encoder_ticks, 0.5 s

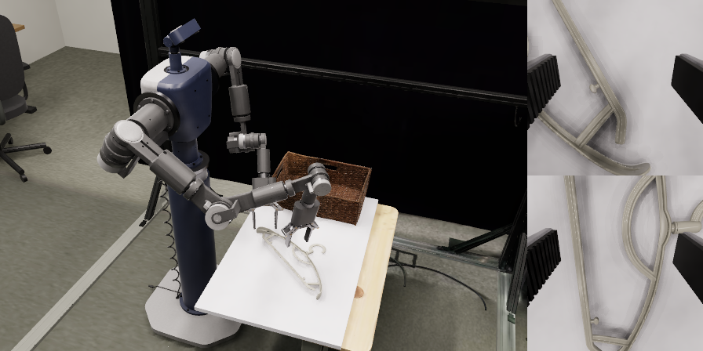R joints -35 88 60 -59 33 115 -109, 525 -179 89, -17 2 -99, 69 72 -10, 72. L joints -104 -107 159 -101 -5 83 -5, 391 -142 86, 23 -57 -79, -93 -37 0, 72. Camera 867 -1477 1297, -28 78 -56, 94 34 0
1652,3046,2729,1382,2419,3360,812,72,864,835,3855,902,1993,2994,1992,72

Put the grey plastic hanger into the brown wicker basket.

1654,3048,2725,1385,2419,3360,805,75,872,838,3857,899,2006,2999,1980,74
